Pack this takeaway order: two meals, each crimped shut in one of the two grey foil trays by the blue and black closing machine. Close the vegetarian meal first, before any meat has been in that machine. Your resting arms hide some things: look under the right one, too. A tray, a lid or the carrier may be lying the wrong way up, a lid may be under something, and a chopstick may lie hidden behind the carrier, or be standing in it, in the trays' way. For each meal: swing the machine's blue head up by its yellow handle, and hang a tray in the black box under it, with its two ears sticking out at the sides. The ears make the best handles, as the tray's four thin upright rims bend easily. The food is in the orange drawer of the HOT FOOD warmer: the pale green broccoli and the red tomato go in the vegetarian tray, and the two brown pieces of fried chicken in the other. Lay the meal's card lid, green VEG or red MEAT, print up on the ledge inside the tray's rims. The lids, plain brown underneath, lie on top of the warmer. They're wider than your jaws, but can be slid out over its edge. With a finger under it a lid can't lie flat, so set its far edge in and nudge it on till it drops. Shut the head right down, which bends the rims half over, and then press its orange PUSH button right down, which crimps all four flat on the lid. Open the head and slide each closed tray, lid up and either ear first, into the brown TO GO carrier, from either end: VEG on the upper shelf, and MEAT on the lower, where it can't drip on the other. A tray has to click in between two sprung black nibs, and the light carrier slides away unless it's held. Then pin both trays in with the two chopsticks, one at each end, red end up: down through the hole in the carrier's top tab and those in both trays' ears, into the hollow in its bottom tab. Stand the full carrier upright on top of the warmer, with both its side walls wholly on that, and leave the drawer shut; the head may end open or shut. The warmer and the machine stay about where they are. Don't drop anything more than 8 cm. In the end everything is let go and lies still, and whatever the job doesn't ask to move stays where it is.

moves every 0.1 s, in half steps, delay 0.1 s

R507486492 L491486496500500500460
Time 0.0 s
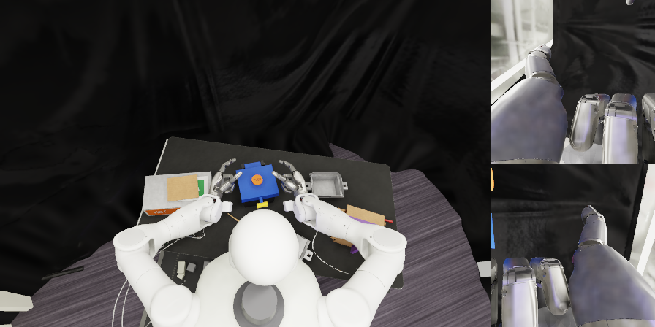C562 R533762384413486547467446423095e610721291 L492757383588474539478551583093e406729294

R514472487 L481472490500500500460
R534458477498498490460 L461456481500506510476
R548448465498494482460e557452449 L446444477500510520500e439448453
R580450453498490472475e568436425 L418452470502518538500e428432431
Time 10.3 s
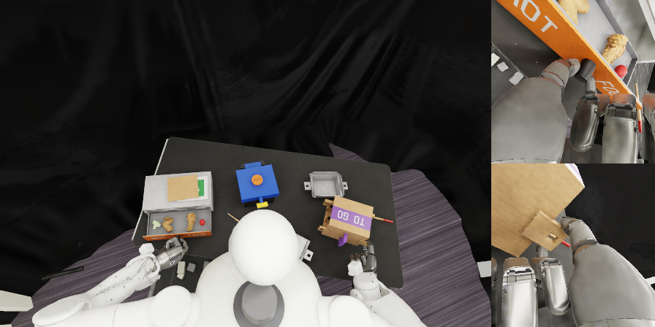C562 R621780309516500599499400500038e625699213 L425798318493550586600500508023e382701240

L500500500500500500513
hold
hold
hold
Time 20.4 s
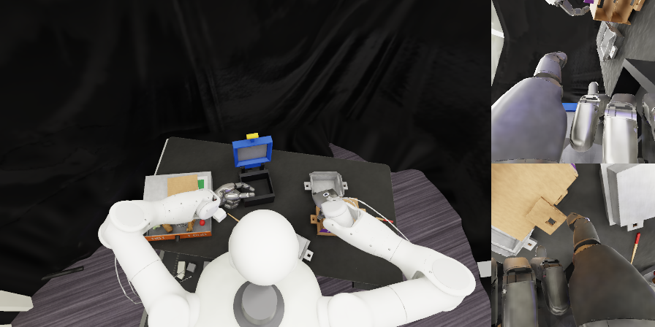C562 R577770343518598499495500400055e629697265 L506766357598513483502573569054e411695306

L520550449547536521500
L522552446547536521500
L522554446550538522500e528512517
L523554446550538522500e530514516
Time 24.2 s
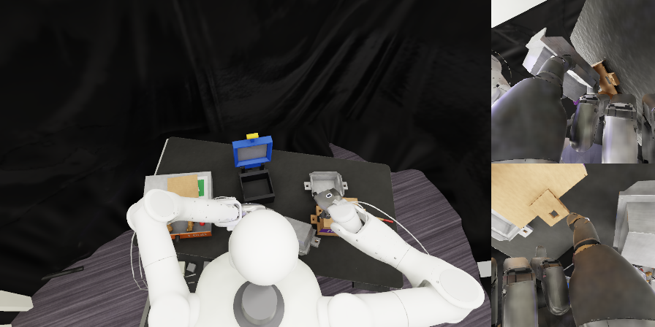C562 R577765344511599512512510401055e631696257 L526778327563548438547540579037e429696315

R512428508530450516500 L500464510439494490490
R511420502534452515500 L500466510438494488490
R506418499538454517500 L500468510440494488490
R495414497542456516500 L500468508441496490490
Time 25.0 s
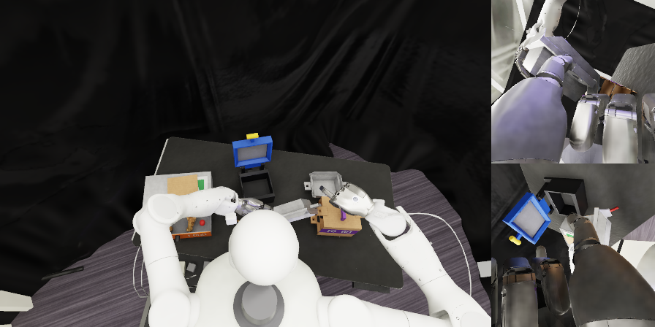C562 R575731344467575557560564451055e632694237 L525764331569473433553582521037e429706315

R461478527529474510500 L498466511439494490490
R466500532520482506500 L500472508443496491490
R472516530511488504500 L499476506449496490490
R483510518505494503500 L499486504462498494490e486526491
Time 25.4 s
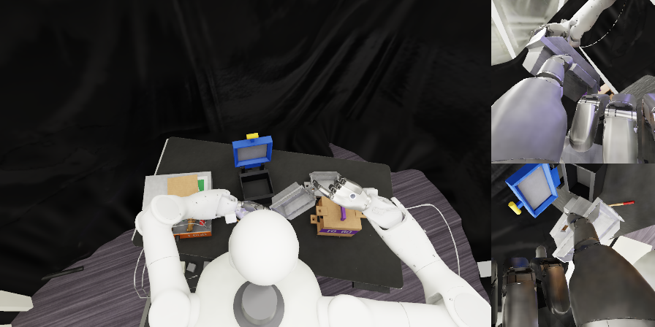C562 R568728350453561563562574474055e632694246 L525757333568442455559580487037e430709315

R495502505 L500494500475498497490e479530488
L498498502487498499490
hold
hold
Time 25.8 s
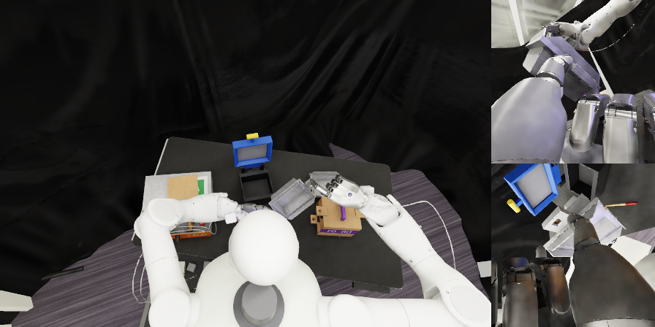C562 R567729351451560563562575476055e632694250 L525756333567435465560576475037e428712314

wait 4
R492512510
R485526517498498502500
R482528520
R480524523 Le488516492
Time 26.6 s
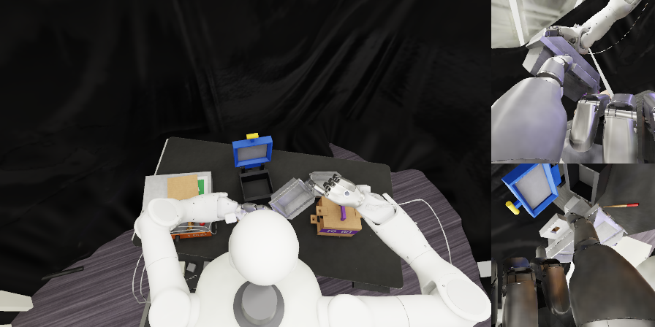C562 R564733354450560563561576476055e632695254 L525755333567435465561576475037e428713314

R488512513500500500460 Le488516492
R496502503500500500460
R500500500500500500465
R500500500500500500465
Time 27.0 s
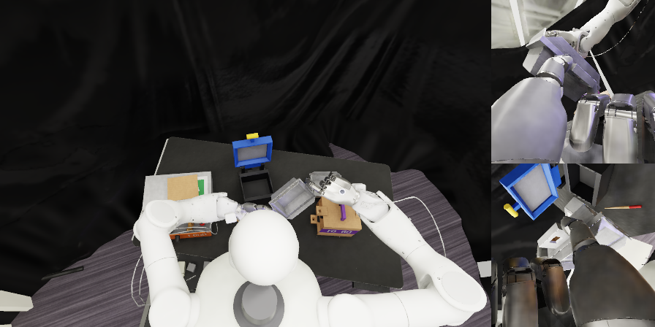C562 R563734356450560563561576476038e631695257 L525755333567434466561575475037e426714313

R500500500500500500465
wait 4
L500502500500500500523
L500502500500500500523
L500500500500500500518
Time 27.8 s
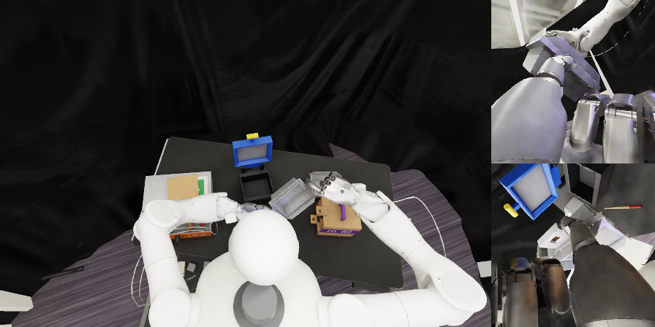C562 R563734356450560563561576476038e631695257 L525755333567435465561575475045e426715313

hold
hold
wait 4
L487512507
L472526514
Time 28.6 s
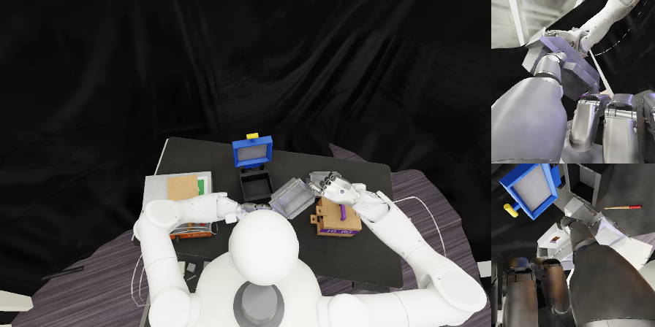C562 R563734356450560563561576476038e631695257 L525756333567435465561576475054e426715313

L456526515504500501500
L446518515509502502500
L430506517528510508500
L418496517546516513500e460478486
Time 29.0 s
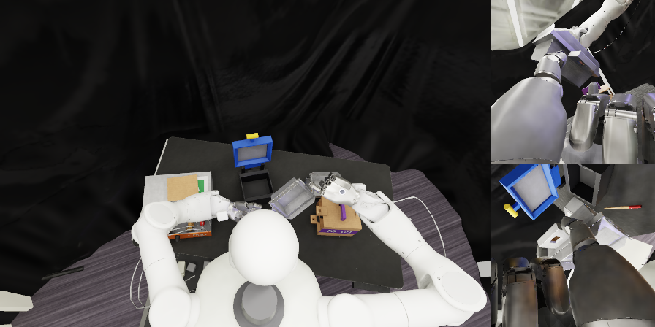C562 R563734356450560563561576476038e631695257 L515760337568438459559578479054e424716312

R497504505490506500490 L424488518554518515500e458474484
R491510508482510500490 L435488513557518517500
R475530526469516500490 L443486512559518516500
R462548543457522501490 L447486509559520516500
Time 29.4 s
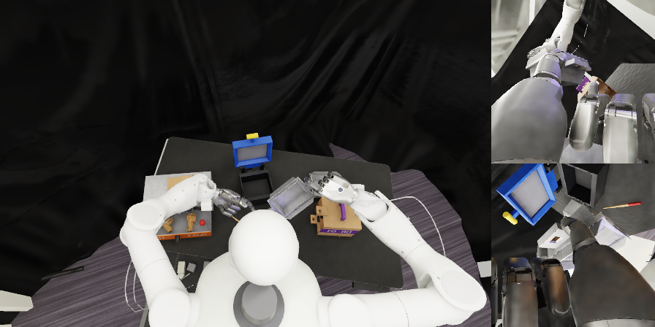C562 R561737358454567559559572465038e631695260 L499758339565469431548588506054e416710309

R451562549449526500490 L451488508559520516500
R446566554445528501490 L453490508559520516500
R444566555445528501490 L455490507557518517500
R444566553445528501490 L455490507557518517500
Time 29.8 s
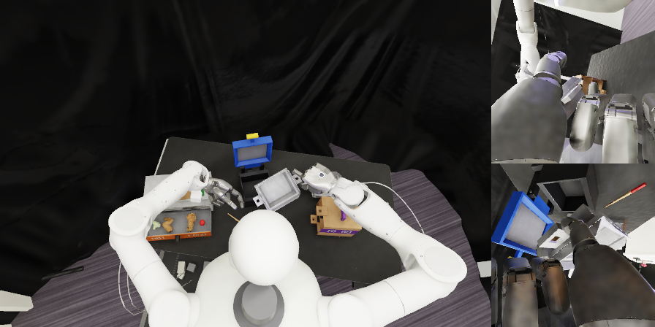C562 R552750369463585537547552428038e625696276 L489756341554512417540584538054e409704304

R444570555445528501490 L455492507559518516500
R442574557445528501490 L454494505559520516500
R450584545451524502490 L454494505559520516500e466462464
R458592533460520502490 L454496505559520516500e465460458
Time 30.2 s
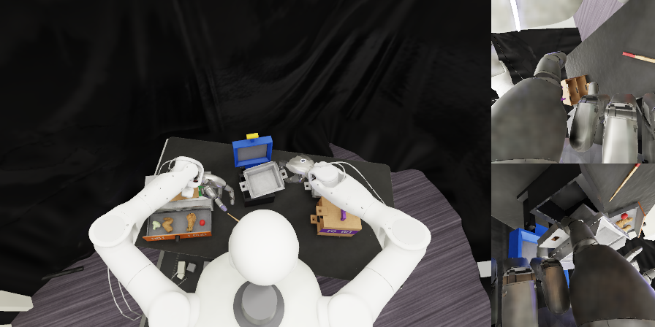C562 R541765381467594507528517405038e612699295 L479755342538554425538565566054e401700297

R475574517474512501490 L452496504559520516500
R487554505485504499490 L449498502559518516500
R498526500 L445498501559518516500
R498506498e500512498 L443500502559520516500
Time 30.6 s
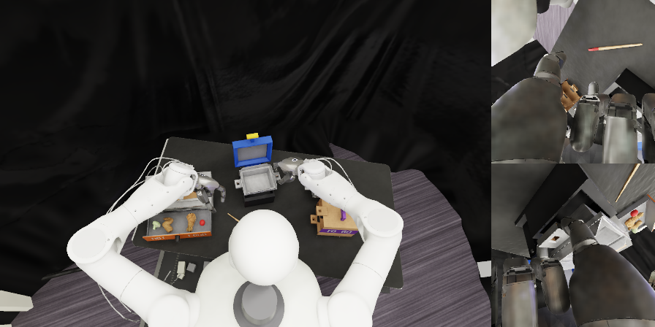C562 R537779385467594494520501402038e602705303 L469755342519586452542537583054e393695286

Re503508495 L441504500552516516500
L440506498548514513500
L440506496539504508500
L438508497530494506500
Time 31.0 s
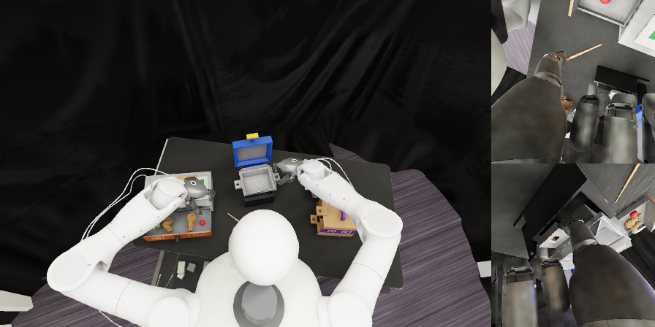C562 R537780385467594493520500402038e602706303 L456756342505599487550509586054e385698270

L434510497516480501500
L434512495505468495500
L429518492498454490500
L423520492495446485500
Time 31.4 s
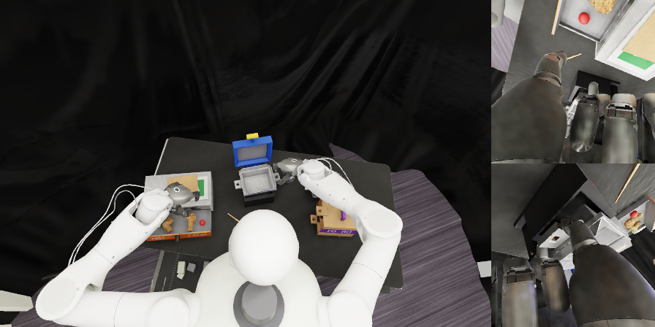C562 R537780385467594493520500402038e602706303 L442758341507600498533500594054e382702255

L423522492494442483500
L427522493494438483500
L430524490492438483500
L432526490492438483500
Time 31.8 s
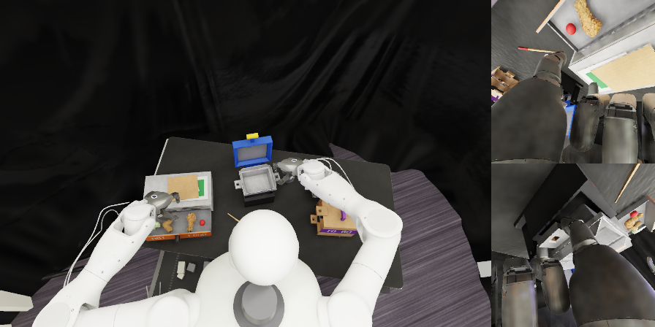C562 R537780385467594493520500402038e602706303 L426763340520598500489503599054e382706241

L431528492492438483500
L429530492492438483500
L427542491494440483500
L424550489494440483500
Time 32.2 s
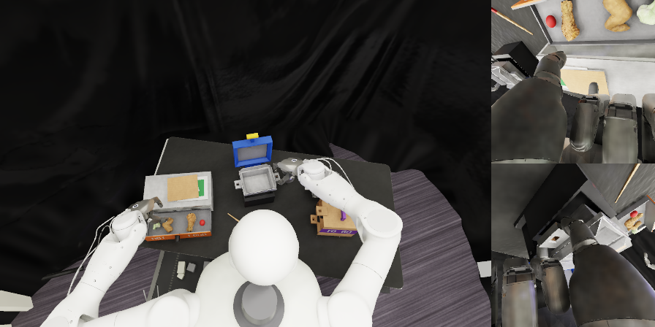C562 R537780385467594493520500402038e602706303 L411769338531595507446512583054e383708234

L434562489493452487500
L445572493496464491500e495484517
L469562496497480495500e493482526
L489550496
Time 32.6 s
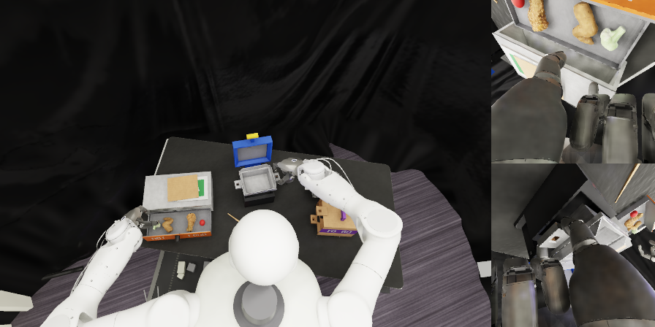C562 R537780385467594493520500402038e602706303 L398783336536592514424520562054e383707234

L498526500
L500506500
hold
hold
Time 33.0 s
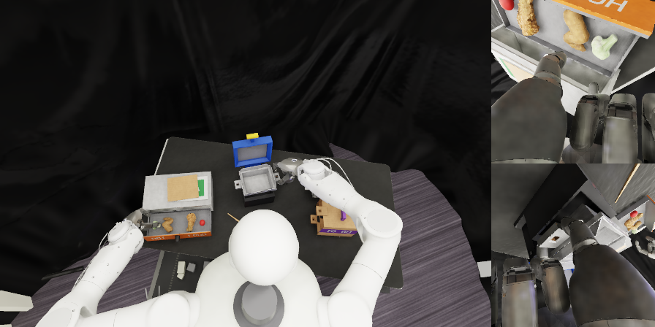C562 R537780385467594493520500402038e602707303 L397787336537592514423521561054e382706237

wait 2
R498516500501502504490
R498532500502502508490
R498546498
R498554498
R497544496
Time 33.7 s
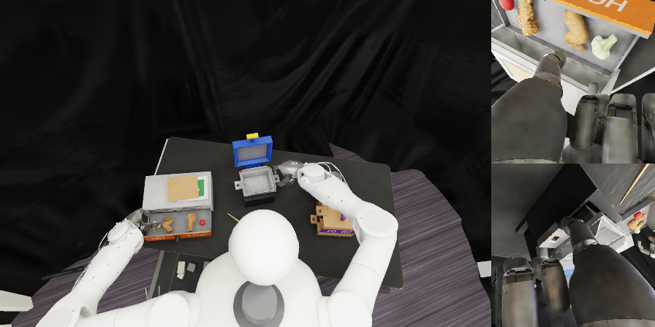C562 R537787385463593495519502402038e600711303 L397787336537592514423521561054e382706237

R498530498
R498516500500500500522
R498506498500498500522
R498500500500500500519
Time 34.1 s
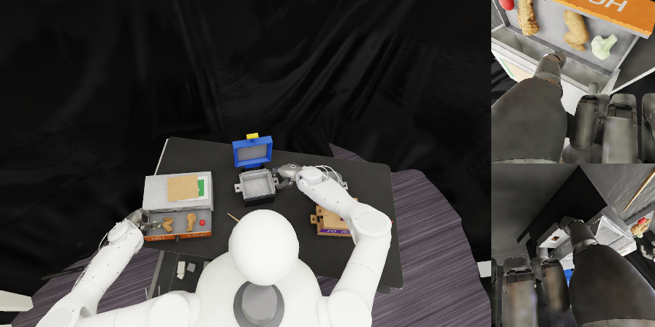C562 R536792385463593494519502402045e598714304 L397787336537592514423521561054e382706237

hold
hold
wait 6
L500516500
L500532500
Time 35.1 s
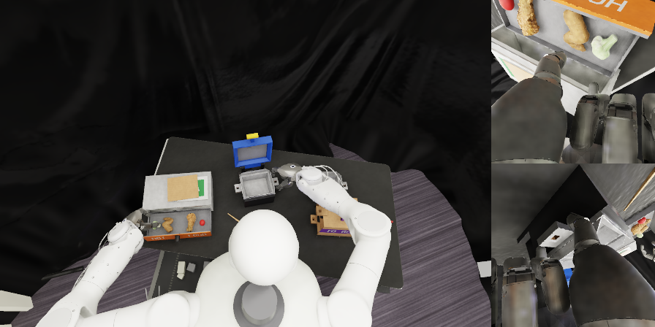C562 R536792385463593495519502402054e598714304 L397788336537592514423521561054e382706237

L502542502
L502544502
L500540500
L500536500
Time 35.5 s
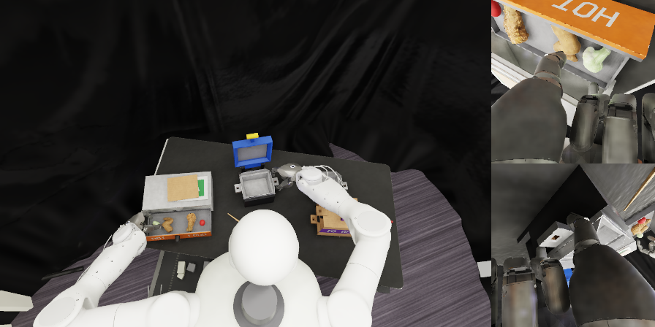C562 R536792385463593495519502402054e598714304 L397796336537592514423521561054e382706243

L502532500
L502528500
L500516500500500500495
L500504500500500500495
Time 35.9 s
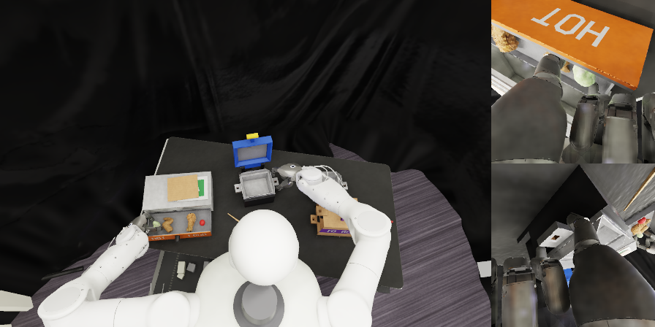C562 R536792385463593495519502402054e598714304 L397803336537592514423521561054e381705248

L500500500502500500489
L500500500502500500489
L500500500500498500489
L500500500500498500489
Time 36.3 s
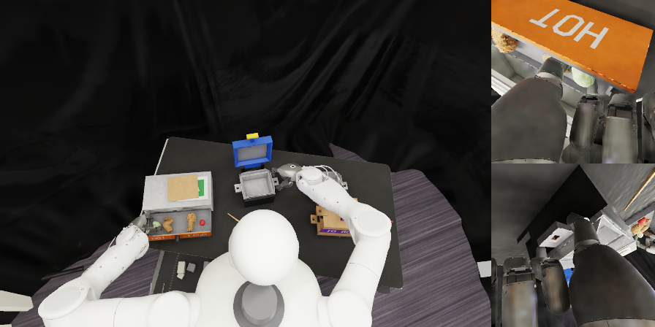C562 R536792385463593495519502402054e598714304 L398803336537592515423521561039e381705248

L500500500500500500489
L500500500500500500489
L500500500500500500495
L498500500500500500495
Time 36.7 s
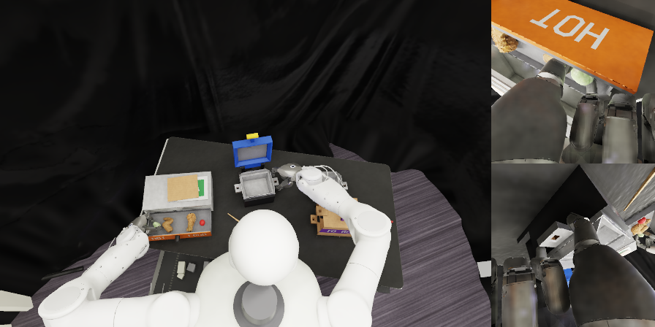C562 R536792385463593495519502402054e598714304 L398803336537592515423521561032e381705248

L500500500500500500495
L500500500500500500505
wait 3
R508482500 L500480500
R515464501 L500458500
R529444502 L498432500
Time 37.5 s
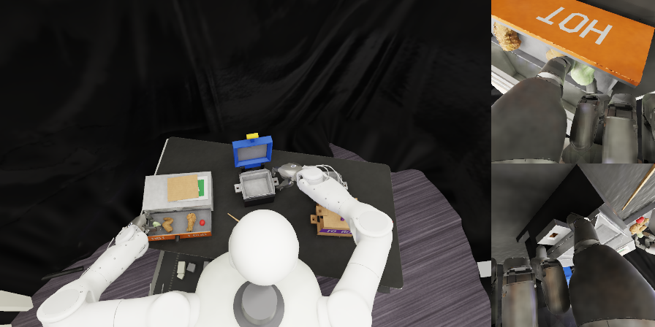C562 R538789385463593494519501402054e601711302 L398798336537592514423521561032e382706244

R537434500500502498500 L498412500
R560434485501506496500 L503418504502504502500
R578440472501510496500 L509430506502510500500
R600452459499514494500 L549440520505526497500
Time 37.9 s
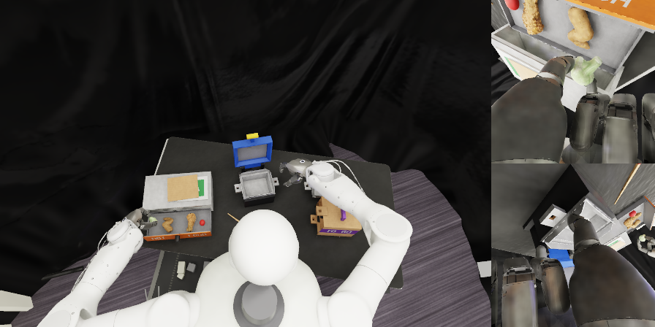C562 R547777382465593495517501401054e609705297 L399783337537592514425521563032e382706236

R610460448498514492500 L584446531509538496500
R615466443500514492500 L611462540511544496500e491484553
R614470441500514492500 L622478546511544496500e491482575
R614474439500514492500 L630492546509542496500
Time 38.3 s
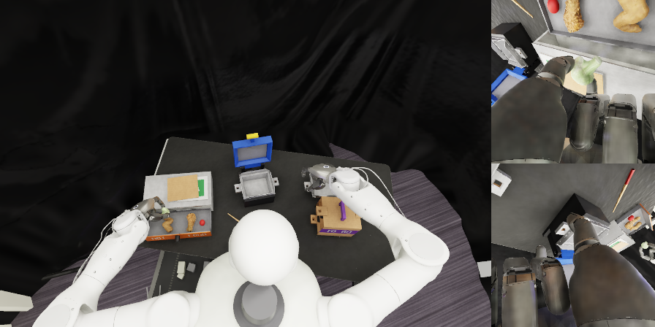C562 R569768371470595498507500400054e623698280 L417773344543590509446518582032e382705242

R614476439501514494500 L629494549509540496500
R614478439501510496500 L628496547506536499500
R614480441501508496500 L630498544504532499500
R616484441500506498500 L630498544500528502500
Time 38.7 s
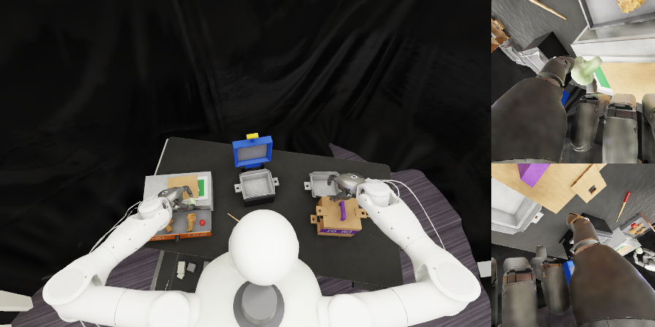C562 R593763358474596501498500400054e630695261 L445772354546589501472514595032e384703264

R614486441 L632498544498524502500
R613494444500502502500 L634498544497520505500
R609502447 L631498542497518507500
R583518456 L631498542495518507500
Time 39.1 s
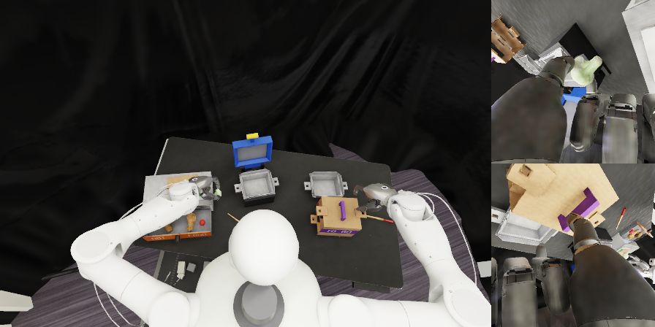C562 R618761346473596501496500400054e632694247 L472772364544590493487514598032e394702288

R559532467500502502500 L633500542493516506500
R527538482 L635504539495516505500
R504540491 L634510537495518507500e625486582
R500524498 L619526532493518508500e624492566
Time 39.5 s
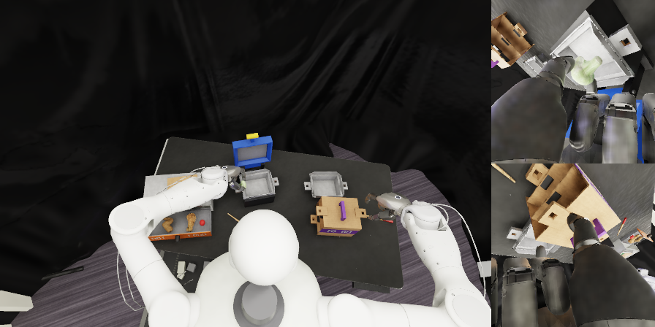C562 R627768340472596501495500400054e632695244 L500772373538591484498518598031e415702308

R502506500 L604536529495518507500
L564544513497514505500
L531544504498512500500
L509528502
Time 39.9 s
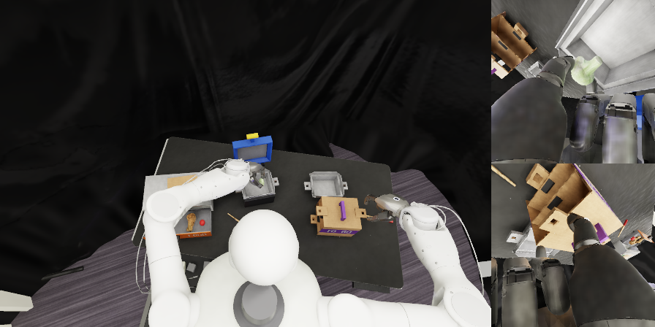C562 R627770340472596501495500400054e632695244 L517780379532592478509521597031e435703317

L504508499
hold
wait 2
R494516499 L500516500
R489532498 L500532500
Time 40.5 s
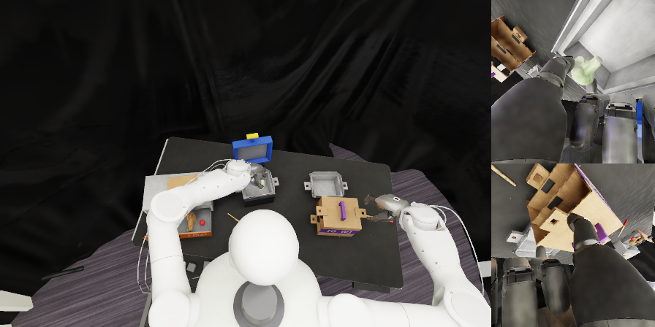C562 R627770340472596502495500400054e632695245 L518783379532592476510521597031e437706318

R488536500 L500544498
R490536502 L500550500
R494520501500502500460 L500542500
R498504500500502500460 L502532498
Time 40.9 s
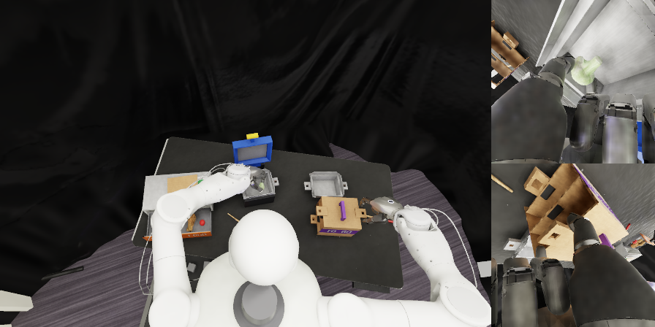C562 R625777340472596502495500400046e632695247 L518792379532592476510521597031e439710318

R500500500500500500466 L500516500502498502516
R500500500500500500466 L500504500502498502516
R500500500500500500466 L500500500500500500509
hold
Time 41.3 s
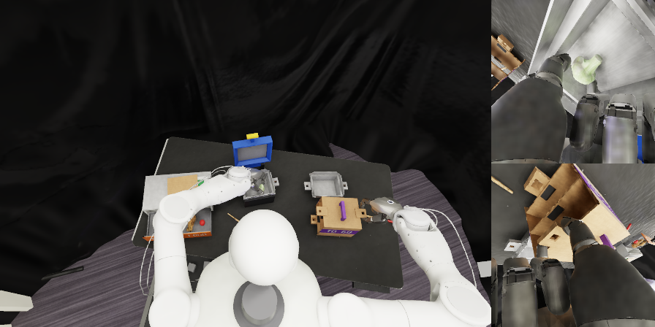C562 R625777340473596502495500400037e632695247 L518795379532592477510521597041e440712318

hold
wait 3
R500486500
R500470500
R498446500
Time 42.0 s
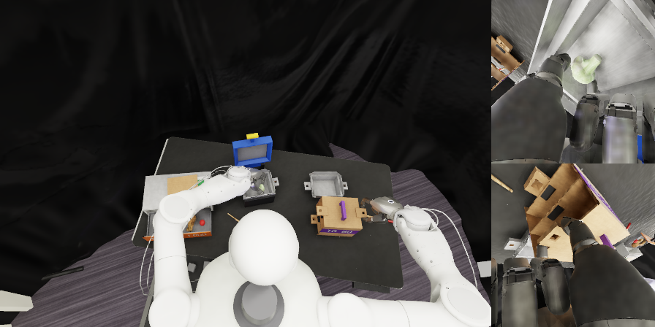C562 R625775340473596502495500400037e632695246 L518795379532592477510521597041e440712318

R498428498
R489432496500502500490
R478442492
R458466484498506500490
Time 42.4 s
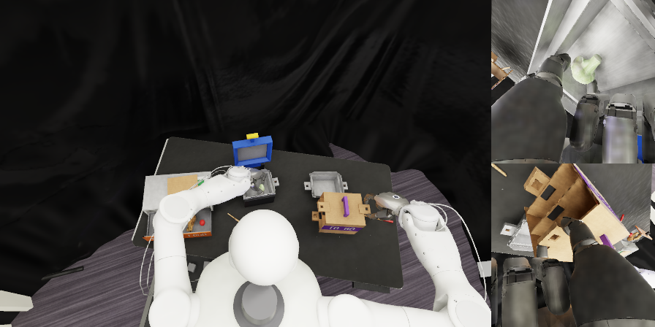C562 R623762339472596502495500400037e632694240 L518795379532592477510521597041e440712318

R438486478496506503490
R413498467497506505490
R397506458497506505490
R407512456500508500490
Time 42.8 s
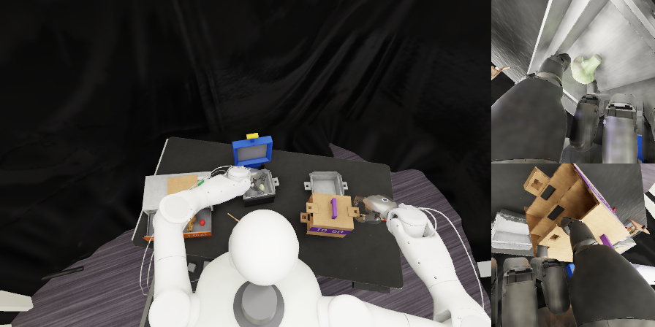C562 R604759332470595501490498401037e631694232 L518795379532592477510521597041e440712318

R422514459503508495490
R445528471504508497490
R463544481502506498490
R480546490
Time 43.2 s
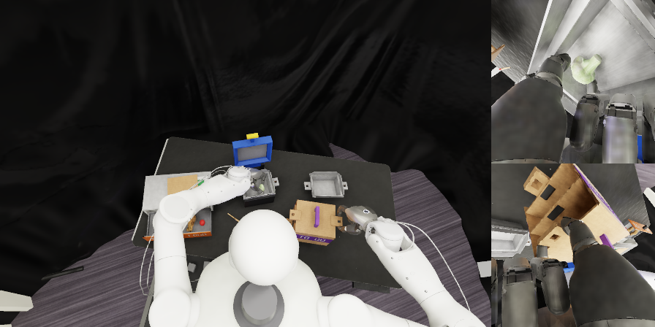C562 R592764326472596504485500401037e630694227 L518795379532592477510521597041e440712318

R491542496500502500490
R498524498
R500506500
hold
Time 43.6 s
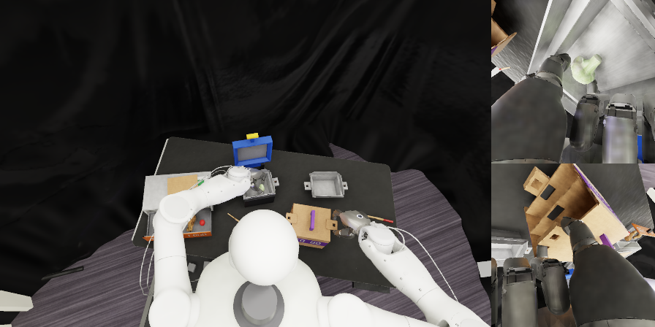C562 R590771325472596504484500401037e631694230 L518795379532592477510521597041e440711318

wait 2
R498514500 L500478500
R496530501 L500456500
R496528501 L499428504502500500494
R498520500 L496410503502500500494
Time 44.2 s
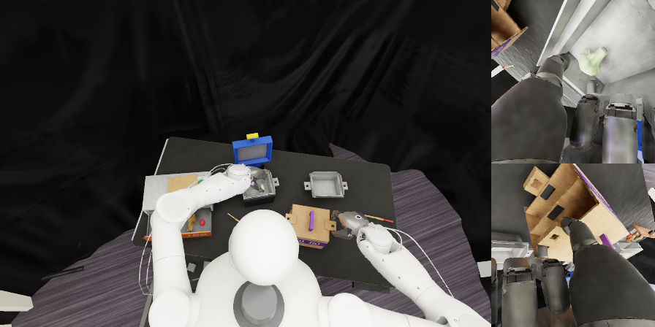C562 R590775325473596505484500401037e631694232 L518788378532592477510521597041e438708318

R500510500 L483420495502500502500
L469438486505500503500
L441462471507500505500
L418478458509500504500e421454465
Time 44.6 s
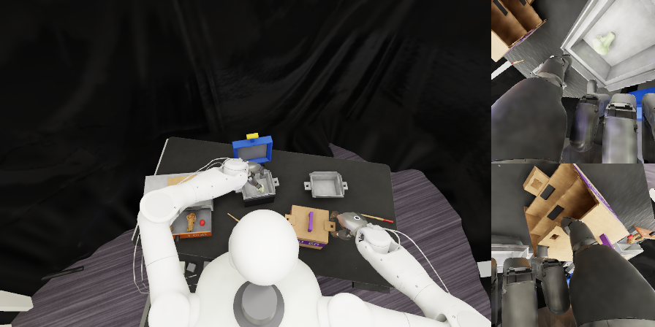C562 R590776325473596505484500401037e631694233 L513773375530593479511519598038e429699315

L395496448509500506500e410458451
L384506443509502506500
L379512439511502506500
L381512437511500506500
